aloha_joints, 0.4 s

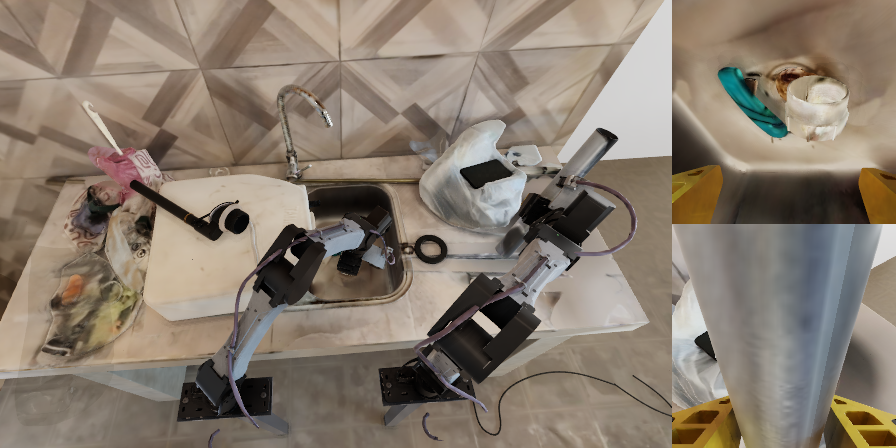R joints -53 82 62 -12 -25 -4, 316 -524 242, 81 -35 -48, -48 -86 -17, 42. L joints -45 144 107 -43 -17 66, 388 -93 -52, 32 10 -94, -89 37 -26, 78. Camera -139 -37 908, 55 -1 -83, -7 -100 -3
[-0.792, 2.521, 1.867, -0.758, -0.296, 1.159, 0.83, -0.918, 1.432, 1.079, -0.207, -0.434, -0.061, 0.44]

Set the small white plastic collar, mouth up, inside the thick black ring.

[-0.790, 2.575, 1.851, -0.725, -0.314, 1.171, 0.83, -0.918, 1.432, 1.079, -0.207, -0.434, -0.061, 0.00]
